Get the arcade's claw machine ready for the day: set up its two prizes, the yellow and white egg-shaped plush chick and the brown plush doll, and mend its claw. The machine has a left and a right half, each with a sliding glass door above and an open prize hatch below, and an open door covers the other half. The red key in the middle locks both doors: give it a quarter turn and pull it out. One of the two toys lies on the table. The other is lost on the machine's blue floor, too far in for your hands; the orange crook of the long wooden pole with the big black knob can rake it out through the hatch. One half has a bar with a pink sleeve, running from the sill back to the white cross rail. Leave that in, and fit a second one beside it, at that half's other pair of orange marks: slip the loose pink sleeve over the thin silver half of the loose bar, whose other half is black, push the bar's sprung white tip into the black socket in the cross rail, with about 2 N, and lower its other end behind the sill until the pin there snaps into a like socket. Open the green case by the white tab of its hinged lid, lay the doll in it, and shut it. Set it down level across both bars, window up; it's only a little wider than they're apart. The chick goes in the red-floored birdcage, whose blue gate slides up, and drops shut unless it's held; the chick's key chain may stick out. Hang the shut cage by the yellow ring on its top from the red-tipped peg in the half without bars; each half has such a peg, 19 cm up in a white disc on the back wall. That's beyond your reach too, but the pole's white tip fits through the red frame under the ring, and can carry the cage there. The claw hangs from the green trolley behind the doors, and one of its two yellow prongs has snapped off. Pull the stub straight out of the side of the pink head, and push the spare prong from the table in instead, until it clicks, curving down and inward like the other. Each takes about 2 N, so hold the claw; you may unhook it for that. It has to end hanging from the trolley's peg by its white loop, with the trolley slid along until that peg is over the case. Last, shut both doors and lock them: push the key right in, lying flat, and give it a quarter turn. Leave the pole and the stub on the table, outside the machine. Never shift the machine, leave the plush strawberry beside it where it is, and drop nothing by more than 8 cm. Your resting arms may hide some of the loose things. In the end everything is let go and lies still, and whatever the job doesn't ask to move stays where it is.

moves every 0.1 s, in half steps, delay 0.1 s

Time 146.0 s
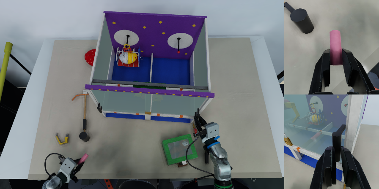C566 R554715323463518591592498538013e573721235 L427745276545564562577506437018e419702207

R505486504 L555490540517546507490
R475488507503502500506 L550494536515542506490
R447488509 L547494531514538505490
R437488509 L537494524510530503490
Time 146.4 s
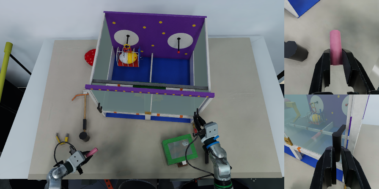C566 R551715323462519590592498539013e572722236 L436744283558562553557515419018e416705215

R434490509 L537494524512530504490
R427490509 L539492528513532502490
R433490508 L539494525513530502490
R434490509504504501500 L540492524510530503490
